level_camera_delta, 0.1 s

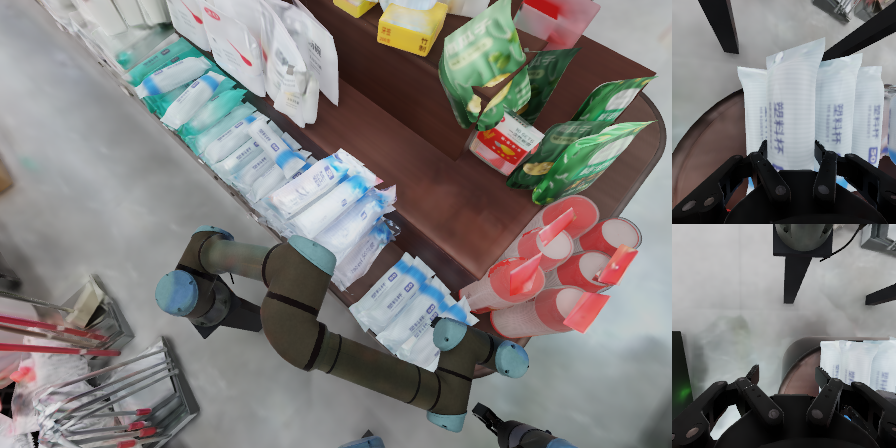R 346 947 -183, 0 100 0, -71 0 70, 88. L 280 1078 47, -23 95 23, -67 -32 67, 72. Camera 1188, -4 93 36, 100 5 0

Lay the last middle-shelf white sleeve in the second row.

R500500500 L498506506500500500466
